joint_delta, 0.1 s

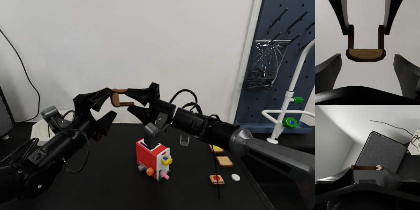R joints 27 109 -89 -62 -51 -51, 395 58 375, 31 92 23, 44 7 -89, 61. L joints -22 81 -47 10 -48 -84, 382 118 370, 83 -41 37, 43 7 -90, 85. Camera -1 -16 531, 92 0 -39, 0 -100 0

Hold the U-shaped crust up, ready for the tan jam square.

R500500500500500500459 L499514469493514500501
